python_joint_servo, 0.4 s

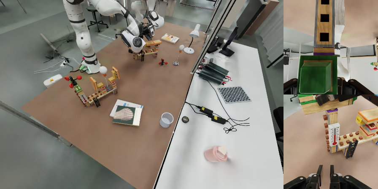R joints 45 1 -34 -135 46 109 -135, 377 -283 198, -37 61 -70, 86 52 0, 19. L joints -41 31 -13 -98 -74 114 -57, 278 -151 271, -59 -73 -34, 77 -63 1, 32. Camera 865 -1173 860, -23 55 -80, 89 46 6
right.servo_j([0.791, 0.020, -0.593, -2.358, 0.794, 1.901, -2.358])
right.gripper.move(0.019)
left.servo_j([-0.712, 0.544, -0.222, -1.706, -1.296, 1.992, -1.001])
left.gripper.move(0.032)

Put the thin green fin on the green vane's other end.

right.gripper.move(0.018)
left.gripper.move(0.045)
